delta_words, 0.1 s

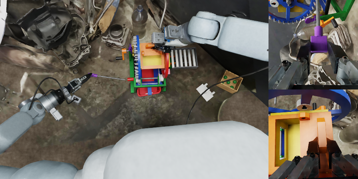R 80 891 391, -48 86 16, -5 -21 98, 10. L -209 975 284, 73 25 63, -28 96 -5, 26. Camera 1194, 0 98 22, 100 0 0

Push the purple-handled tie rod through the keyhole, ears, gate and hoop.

R down 6 tipaway 0 close 10 L right 0 close 26
